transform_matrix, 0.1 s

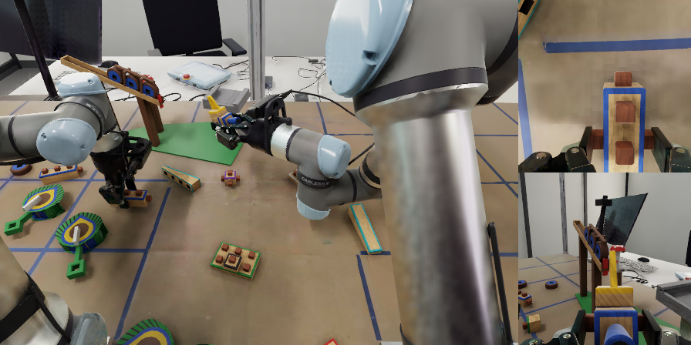R 555 71 201, 60 79 -11, 80 -61 3, 53. L 451 321 34, 0 0 -100, -100 3 0, 54. Camera -67 -31 587, 74 2 -67, 2 -100 -1
right matrix: 0.040 0.795 0.605 0.555 0.102 -0.606 0.789 0.071 0.994 0.030 -0.105 0.201; gripper: 0.053
left matrix: -0.025 -1.000 -0.004 0.451 -1.000 0.025 0.000 0.321 0.000 0.004 -1.000 0.034; gripper: 0.054

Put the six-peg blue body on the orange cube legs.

right gripper: 0.014
left matrix: -0.025 -1.000 -0.002 0.452 -1.000 0.025 0.001 0.321 -0.001 0.002 -1.000 0.046; gripper: 0.014
